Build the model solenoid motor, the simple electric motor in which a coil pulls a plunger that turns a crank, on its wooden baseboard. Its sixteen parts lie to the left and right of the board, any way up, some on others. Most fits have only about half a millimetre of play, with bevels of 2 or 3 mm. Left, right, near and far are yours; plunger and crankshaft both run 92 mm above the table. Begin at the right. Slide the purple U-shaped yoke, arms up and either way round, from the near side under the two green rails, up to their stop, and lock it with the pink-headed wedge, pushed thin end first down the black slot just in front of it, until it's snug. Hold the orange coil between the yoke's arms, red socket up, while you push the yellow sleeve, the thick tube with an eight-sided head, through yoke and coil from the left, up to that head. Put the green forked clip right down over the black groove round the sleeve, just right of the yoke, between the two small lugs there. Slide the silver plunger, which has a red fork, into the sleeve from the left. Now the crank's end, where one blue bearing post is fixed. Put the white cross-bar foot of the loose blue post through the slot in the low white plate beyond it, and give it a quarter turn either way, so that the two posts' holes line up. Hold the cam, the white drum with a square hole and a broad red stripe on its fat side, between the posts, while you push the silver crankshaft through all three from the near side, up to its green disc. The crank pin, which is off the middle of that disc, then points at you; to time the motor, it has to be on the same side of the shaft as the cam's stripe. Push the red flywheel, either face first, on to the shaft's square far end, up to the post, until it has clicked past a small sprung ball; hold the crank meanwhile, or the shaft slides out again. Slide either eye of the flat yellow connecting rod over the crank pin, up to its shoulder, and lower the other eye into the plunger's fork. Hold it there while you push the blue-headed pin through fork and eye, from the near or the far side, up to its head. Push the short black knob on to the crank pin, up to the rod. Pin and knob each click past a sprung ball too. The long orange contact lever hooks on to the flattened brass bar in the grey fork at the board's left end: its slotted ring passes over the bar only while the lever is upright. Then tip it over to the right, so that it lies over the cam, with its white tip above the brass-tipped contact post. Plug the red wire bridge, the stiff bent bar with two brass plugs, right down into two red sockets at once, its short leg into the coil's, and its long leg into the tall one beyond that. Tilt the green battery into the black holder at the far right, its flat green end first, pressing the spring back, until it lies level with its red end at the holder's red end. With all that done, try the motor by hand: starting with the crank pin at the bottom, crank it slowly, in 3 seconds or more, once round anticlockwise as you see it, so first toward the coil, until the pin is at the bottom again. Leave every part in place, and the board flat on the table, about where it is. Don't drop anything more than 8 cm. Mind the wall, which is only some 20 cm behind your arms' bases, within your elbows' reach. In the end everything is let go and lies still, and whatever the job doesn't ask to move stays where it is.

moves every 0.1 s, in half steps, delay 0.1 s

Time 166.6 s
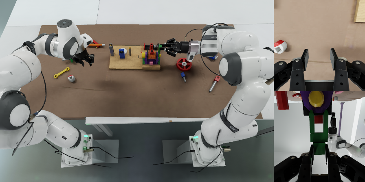C565 R531716428400499502498499400024e603635339 L415729403501600501600499500045e386624292

R490532506
R491532505
R492532507
R492530507501498497490
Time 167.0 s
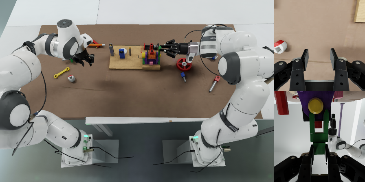C565 R531719428400499503497499400024e603636340 L415729403501600501600499500045e386624292

R494532506
R494538506500496496490
R494544506499498494490
R496550505499498494490
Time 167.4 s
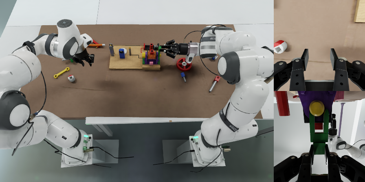C565 R531719428400498503497500400024e603636341 L415729403501600501600499500045e386624292

R496554505499498494490
R496560505499498494490
R496566505498498492490
R497570502497498490490
